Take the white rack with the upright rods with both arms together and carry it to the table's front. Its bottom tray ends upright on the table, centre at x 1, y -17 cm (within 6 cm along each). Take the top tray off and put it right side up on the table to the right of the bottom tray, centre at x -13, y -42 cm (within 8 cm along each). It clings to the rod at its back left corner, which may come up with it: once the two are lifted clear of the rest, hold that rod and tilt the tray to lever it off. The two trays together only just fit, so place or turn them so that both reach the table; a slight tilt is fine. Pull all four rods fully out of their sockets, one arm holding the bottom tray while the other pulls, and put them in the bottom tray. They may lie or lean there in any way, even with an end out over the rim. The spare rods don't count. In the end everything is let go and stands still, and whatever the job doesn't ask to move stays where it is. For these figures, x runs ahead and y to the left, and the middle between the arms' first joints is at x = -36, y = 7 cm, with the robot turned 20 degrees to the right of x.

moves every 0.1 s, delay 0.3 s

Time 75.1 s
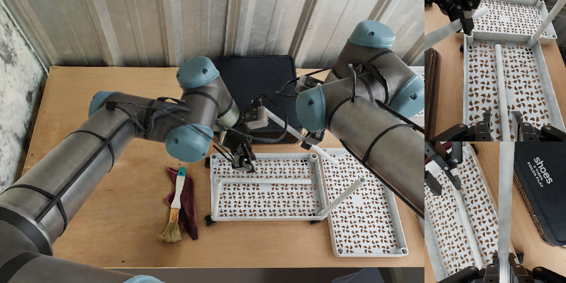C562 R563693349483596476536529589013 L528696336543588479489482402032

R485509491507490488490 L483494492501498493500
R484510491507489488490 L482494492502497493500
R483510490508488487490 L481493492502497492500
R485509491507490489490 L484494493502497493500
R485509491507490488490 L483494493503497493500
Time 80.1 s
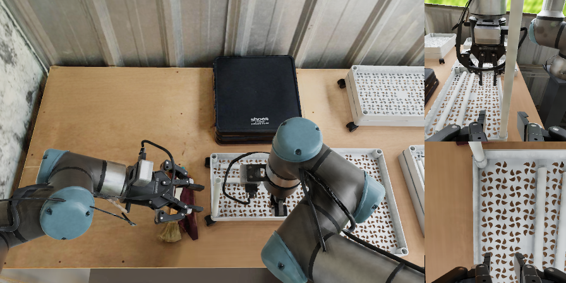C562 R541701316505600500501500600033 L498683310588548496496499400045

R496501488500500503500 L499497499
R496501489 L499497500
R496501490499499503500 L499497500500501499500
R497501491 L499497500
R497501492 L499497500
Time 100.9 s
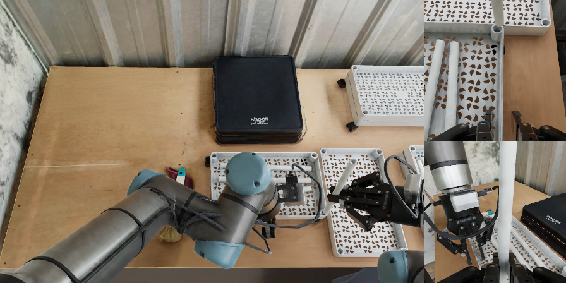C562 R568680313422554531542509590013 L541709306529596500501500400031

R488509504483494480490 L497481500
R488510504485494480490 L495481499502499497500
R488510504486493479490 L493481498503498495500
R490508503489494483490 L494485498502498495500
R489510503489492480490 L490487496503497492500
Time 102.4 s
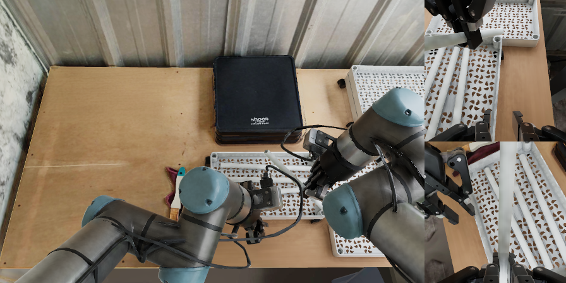C562 R557690317473595486533523592013 L533699304546588509507506400032

R488514499501482476490 L481495495503497491500
R487515499502480474490 L479494494503497490500
R486516499502479474490 L478494494502498491500
R486516499502479473490 L478494494502498491500
R489513499502483479490 L483495496501498493500
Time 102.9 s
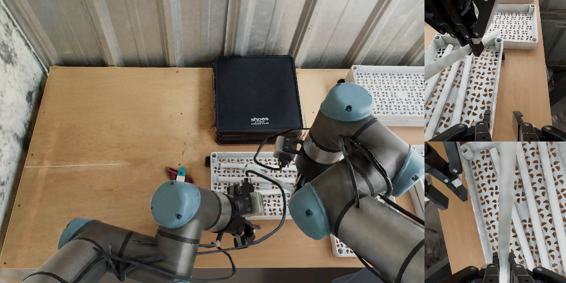C562 R553695317497598482523518596013 L528698302554583513512508401032

R490514499502485482490 L482496496501498493500
R491515499502486483490 L482496496501498494500
R491517499501487483490 L480495495500499493500
R493514500501489487490 L483496496500499495500
R494516500501492490490 L483495496500499495500
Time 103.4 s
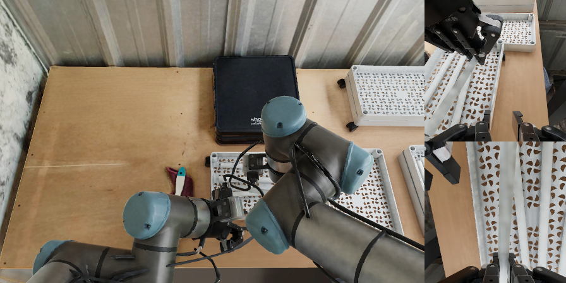C562 R550699316525596486507512599013 L522696301561578516514509401032

R496517500501494493490 L482495496500499495500
R497520500501495494490 L480494496500499494500
R498520500500496496490 L481495496500499494500
R499516499500498497490 L481493496500499494500
R500510499 L480493496500499494500
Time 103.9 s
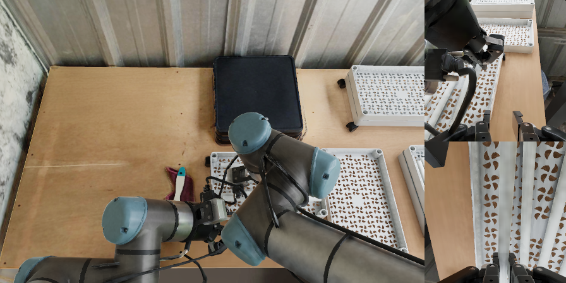C562 R548704317538592491498511599013 L517695300565574516516508402032

R500506499 L484493496500499496500
R500503499500500499514 L483491496500499496500
R501502499500500499514 L483490497500499496500
R501501499500500499514 L482488497500499496500
R501500499500500500514 L483488497500499496500
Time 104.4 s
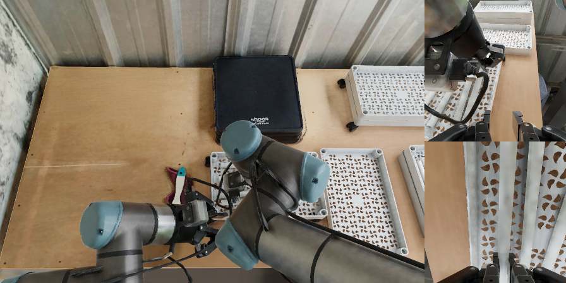C562 R547708317540591492496510599013 L511693299569570517517506402032

R501494499500500500512 L484487497500499496540
R501488499 L486487497500499497540
R501482499 L488486498500499497540
R500478500 L488486499501500498540
R500475500 L489486499501500498540
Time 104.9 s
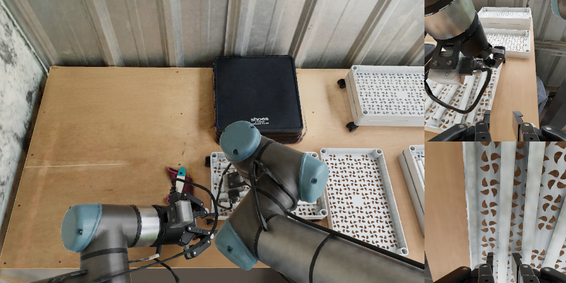C562 R547708317541591492497510599027 L506689298572567517519505402032

R500474500 L489486499501500498530
R500477500 L491487499500500499516
R500478500500499500540 L492488500500500499516
R500479500500499500540 L493489500500500500507
R500480500500500500540 L494490500
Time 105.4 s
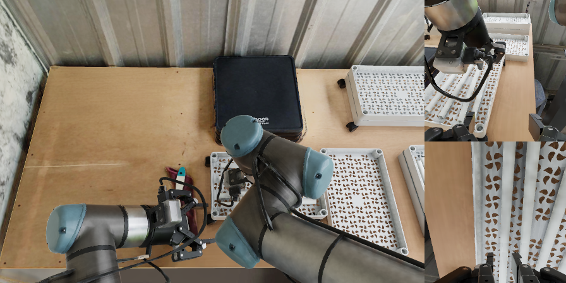C562 R547702316541591492497510599027 L502685297574565518519505402077

R500481500500500500540 L495491500
R500482499500500500540 L496492500
R500483499500500500537 L496492500
R500486499500500500524 L497494500
R500487500500500500522 L497494500
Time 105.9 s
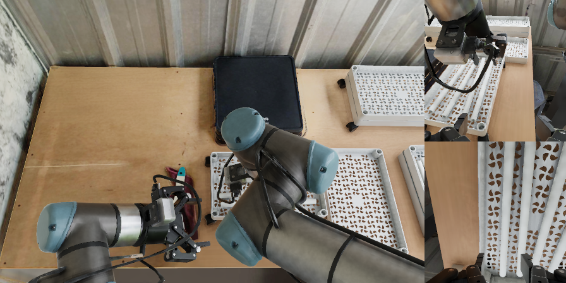C562 R547697317541591492496511599057 L500682297574564518519505402088

R500488500500500500515 L497495500
R500489500 L498495500
R500489500 L498496500
R500490500 L498496500
R500491500 L498496501
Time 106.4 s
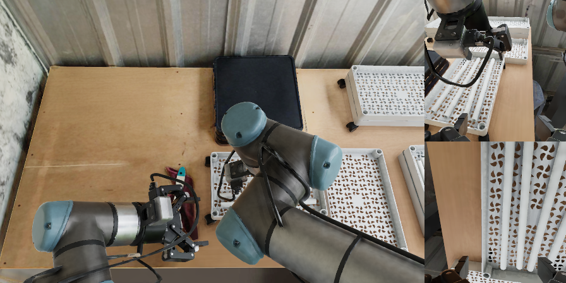C562 R547693316541591492496511599087 L500680297574564518519505402088

R500492499 L498497501
R500492499 L498497501
R500493499 L499497500
R500493500 L499497500
R500494500 L499497500
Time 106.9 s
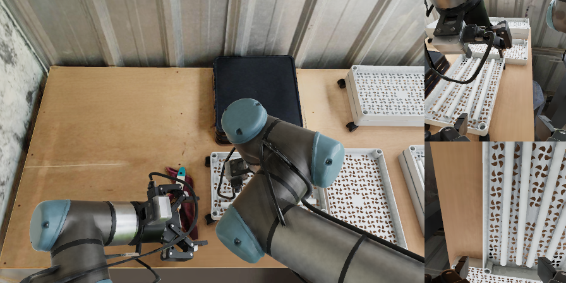C562 R547690317541591492496511599087 L499679297574564518519505402088

R500494500 L499498500
R500494500 L499498500
R500494500 L499498500
R500494500 L499498500
R500495499 L498498500
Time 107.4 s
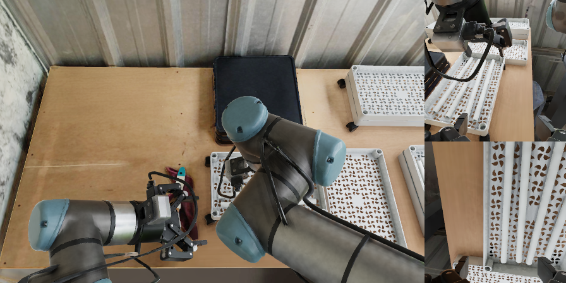C562 R547689316541591492496511599087 L499679297574564518519505402088

R500495499 L498498500
R500495499 L498498500
R500494500 L499498500
R500495500 L499498500
R500496500
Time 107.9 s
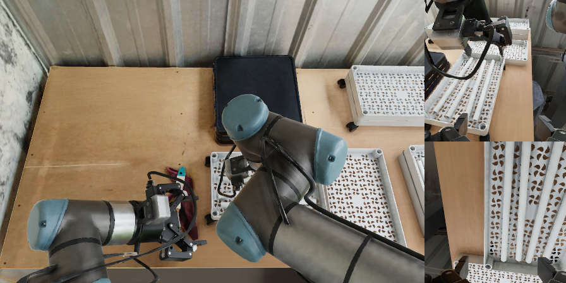C562 R547687316541591492496511599087 L499678297574564518519505402088

R500497500
hold
hold
hold
hold
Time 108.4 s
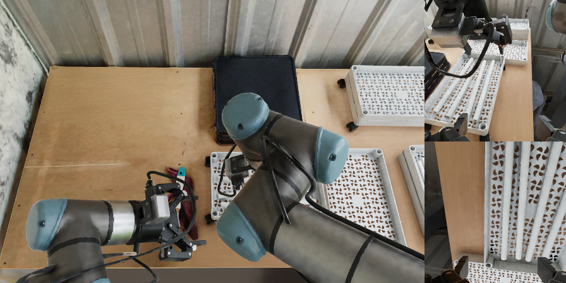C562 R547686317541591492496511599087 L499678297574564518519505402088

hold
hold
hold
hold
hold
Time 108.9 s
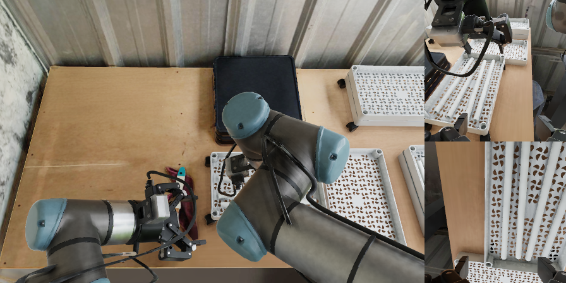C562 R547686317541591492496511599087 L498678297574565518519505402088

hold
hold
hold
hold
hold
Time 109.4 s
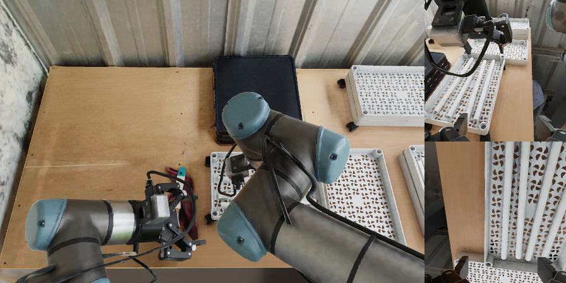C562 R547686317541591492496511599087 L498678297574565518519505402088

hold
hold
hold
hold
hold
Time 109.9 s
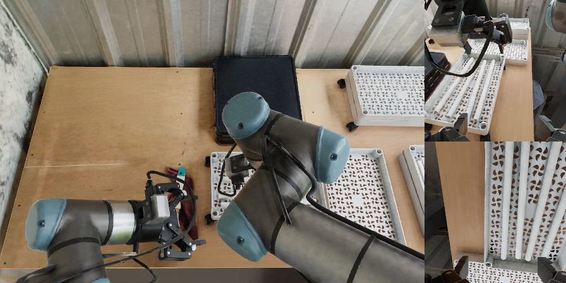C562 R547686317541591492496511599087 L498678297574565518519505402088

done
